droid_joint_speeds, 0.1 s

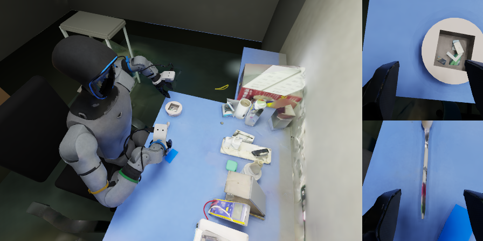R joints -39 -24 50 -30 6 57 52, 163 61 84, -13 69 -71, 98 19 1, 52. L joints 48 38 64 -45 -56 73 -18, 106 323 106, 57 7 -82, 13 -99 1, 55. Camera 341 -273 782, -16 54 -82, 96 29 1

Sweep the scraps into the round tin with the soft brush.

[-0.01, 0.00, -0.01, 0.00, 0.00, 0.02, 0.00, 0.36, 0.10, 0.00, 0.11, -0.02, -0.06, -0.01, -0.04, 0.31]
